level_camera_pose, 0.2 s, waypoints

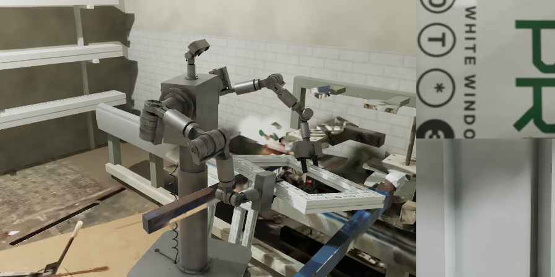R 297 741 1434, 68 18 71, 11 -98 14, 53. L 522 813 1751, 8 84 -53, -90 -17 -40, 63. Base. Camera 1840, 0 34 94, 100 0 0
R574685609568518571511402514053 L631703688508584447410483460063 B500500500

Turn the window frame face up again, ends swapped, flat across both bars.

R574680605565524572515403519012 L627705684506582443412478459023
